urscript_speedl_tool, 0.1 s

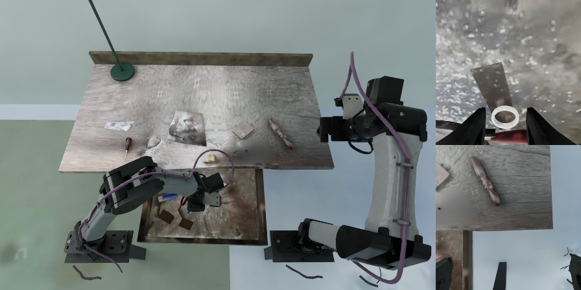R 358 579 357, 1 89 45, 100 -1 0, 90. L -69 965 244, -4 100 4, 0 4 -100, 32. Camera 877, 2 88 47, 100 -2 0

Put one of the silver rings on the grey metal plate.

speedl(in_tool([0.000, 0.000, 0.000, 0.00, 0.00, 0.00]), a=5) # right
rq_move(0) # right
speedl(in_tool([0.003, -0.005, -0.007, -0.01, 0.03, 0.00]), a=5) # left
rq_move(178) # left
